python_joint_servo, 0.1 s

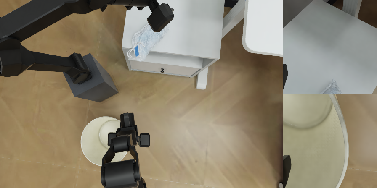R joints 71 119 26 -6 -7 9, 29 -99 -151, -17 -12 -98, 87 -49 -9, 86. L joints 1 70 74 -45 1 -1, 352 254 266, 75 1 -66, 2 -100 1, 86. Camera 155 -6 749, 4 9 -100, 89 -46 -1
right.servo_j([1.235, 2.084, 0.446, -0.103, -0.125, 0.159])
right.gripper.move(0.086)
left.servo_j([0.018, 1.228, 1.291, -0.788, 0.011, -0.011])
left.gripper.move(0.086)

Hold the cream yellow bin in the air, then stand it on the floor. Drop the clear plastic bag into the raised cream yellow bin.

right.servo_j([1.236, 2.084, 0.448, -0.111, -0.128, 0.160])
left.servo_j([0.014, 1.232, 1.289, -0.791, 0.008, -0.026])
